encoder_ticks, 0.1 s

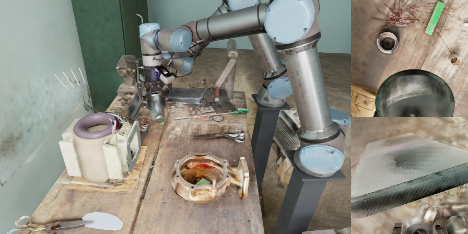R joints 77 -59 109 -154 -79 143, 655 -218 19, 27 13 -96, 44 -90 0, 38. L joints 57 -65 84 -102 -85 -137, 607 46 169, -4 14 -99, -97 -26 1, 64. Camera 555 996 713, -2 -84 -53, -100 3 0
2922,1374,3287,299,1147,3673,38,2695,1306,2999,885,1080,484,64

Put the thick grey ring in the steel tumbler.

2923,1381,3286,295,1146,3674,38,2695,1306,2999,885,1080,484,25
